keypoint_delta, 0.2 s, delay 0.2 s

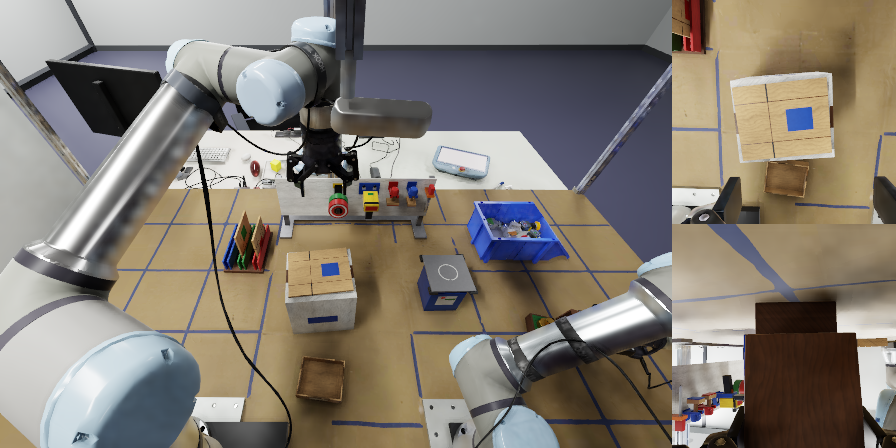R 724 834 368, -94 23 26, -27 0 -96, 73. L -28 430 493, 0 100 0, 100 0 4, 87. Camera 926, 0 73 68, 100 0 0

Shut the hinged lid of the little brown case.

R485474504501537459522537536 L500500500505501500496500500
